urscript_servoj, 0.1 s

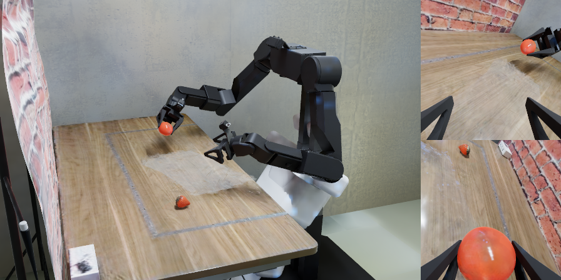R joints -32 32 18 -84 -2 61 7, 516 -169 148, 49 74 -45, 82 -22 53, 60. L joints 4 -18 -1 107 50 -25 -48, 419 137 160, 66 -71 -25, -65 -70 29, 89. Camera 984 1688 792, -32 -88 -34, -94 34 0
servoj([-0.5611, 0.5646, 0.3101, -1.4618, -0.0315, 1.0683, 0.1280]) # right
rq_move(103) # right
servoj([0.0658, -0.3146, -0.0155, 1.8736, 0.8798, -0.4445, -0.8320]) # left
rq_move(28) # left

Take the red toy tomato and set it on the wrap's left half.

servoj([-0.5019, 0.5548, 0.3794, -1.6323, 0.1745, 0.9551, -0.0939]) # right
rq_move(205) # right
servoj([0.1415, -0.3473, -0.0854, 1.7750, 1.0274, -0.5534, -0.8690]) # left
rq_move(25) # left
